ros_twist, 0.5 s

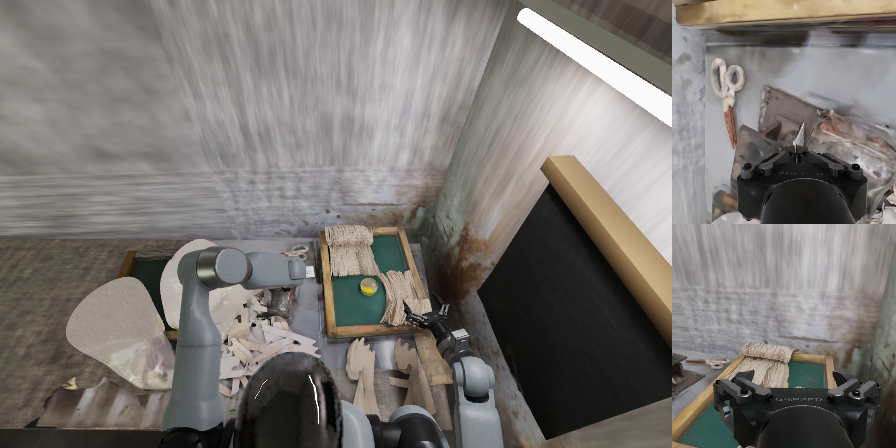R 425 -346 272, 93 25 -27, 26 -97 0, 102. L 593 135 79, 39 22 -90, -89 -15 -42, 3. Camera -69 -49 1231, 65 -3 -76, -2 -100 2

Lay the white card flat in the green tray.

right_twist: {linear: {x: 0.000, y: 0.000, z: 0.000}, angular: {x: 0.00, y: 0.00, z: 0.00}}
right_gripper: {position: 0.102}
left_twist: {linear: {x: -0.016, y: -0.021, z: 0.050}, angular: {x: 0.00, y: 0.00, z: 0.00}}
left_gripper: {position: 0.000}
